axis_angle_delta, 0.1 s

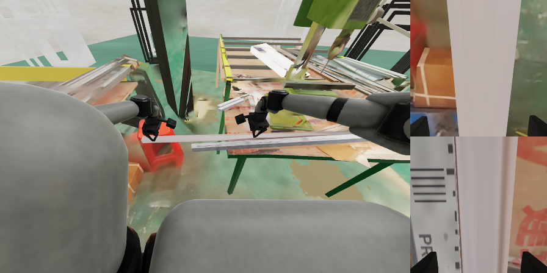R 545 -187 65, -1 -1 -100, 100 4 -1, 46. L 526 321 59, 0 15 -99, -100 -6 0, 55. Base. Camera 64 62 533, 69 0 -72, 0 -100 0

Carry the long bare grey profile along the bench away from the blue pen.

right position: 0.0 -0.1 -0.8; gripper: 4.6
left position: -0.1 0.0 -0.9; rotation: 0.51 0.27 0.82 0.1; gripper: 5.6
base: 0.0 0.0 0.0
